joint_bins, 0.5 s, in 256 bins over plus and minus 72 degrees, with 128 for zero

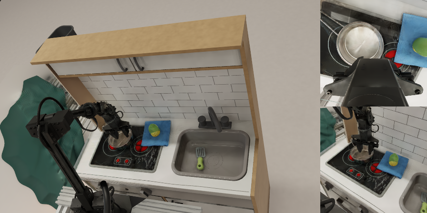R joints 12 16 28 2 42 -6, 293 68 126, 4 2 -100, 28 -96 -1, 34. Camera -195 -503 913, 56 42 -72, 26 -91 -32

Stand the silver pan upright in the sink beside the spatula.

146 138 114 127 132 142 155
